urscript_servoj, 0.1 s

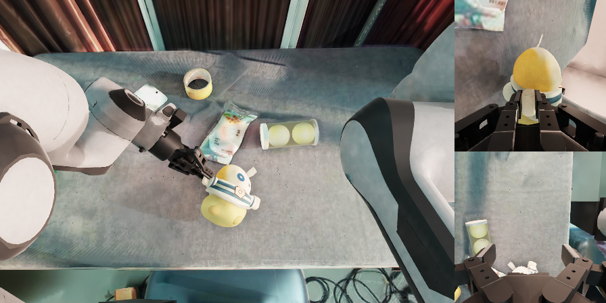R joints 0 -42 -1 -153 -1 112 44, 331 -256 326, 1 0 -100, -100 -1 -1, 85. L joints 0 18 -4 -137 -53 114 5, 376 63 103, -37 -72 -59, -4 -62 79, 16. Camera 110 -21 871, 40 4 -92, 4 -100 -2
servoj([-0.0024, -0.7256, -0.0164, -2.6702, -0.0112, 1.9597, 0.7689]) # right
rq_move(0) # right
servoj([-0.0074, 0.3132, -0.0616, -2.3856, -0.9277, 1.9875, 0.0825]) # left
rq_move(206) # left

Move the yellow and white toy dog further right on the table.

servoj([0.0016, 0.2943, -0.0539, -2.3833, -0.8996, 1.9387, 0.0386]) # left
rq_move(254) # left
